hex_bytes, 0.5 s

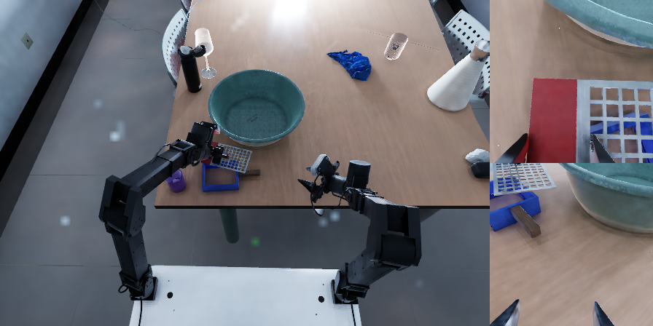R 193 884 483, -74 40 54, 59 1 81, 52. L -144 882 584, 15 82 55, 96 2 -28, 45. Camera 980, -2 85 52, 100 2 0

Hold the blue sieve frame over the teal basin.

8E4699AAB94F8357816798704F28757947FE88EAD9
